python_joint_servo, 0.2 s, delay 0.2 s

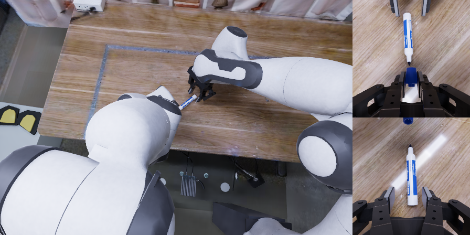R joints 3 38 23 -105 12 131 -164, 528 62 58, -29 30 -91, 73 68 0, 40. L joints -25 7 10 -151 -89 166 73, 435 161 74, 29 -32 -90, -74 -68 0, 17. Camera 148 108 934, 30 3 -95, 9 -100 0
right.servo_j([0.049, 0.662, 0.400, -1.827, 0.207, 2.282, -2.863])
right.gripper.move(0.040)
left.servo_j([-0.430, 0.121, 0.169, -2.633, -1.556, 2.891, 1.281])
left.gripper.move(0.017)

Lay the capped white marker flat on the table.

right.servo_j([-0.014, 0.720, 0.479, -1.785, 0.120, 2.270, -2.841])
left.servo_j([-0.440, 0.145, 0.158, -2.605, -1.579, 2.917, 1.247])
left.gripper.move(0.000)
